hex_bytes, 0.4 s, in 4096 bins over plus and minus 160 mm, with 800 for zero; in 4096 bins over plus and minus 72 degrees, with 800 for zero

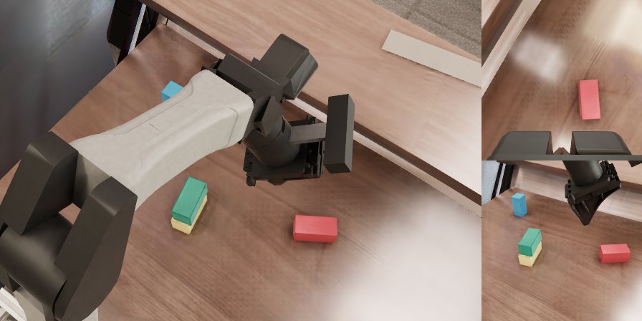R 48 760 363, 44 90 -3, -13 3 -99, 0. Camera 834, 0 89 46, 100 0 0

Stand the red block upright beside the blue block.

89D85A84582090E814542
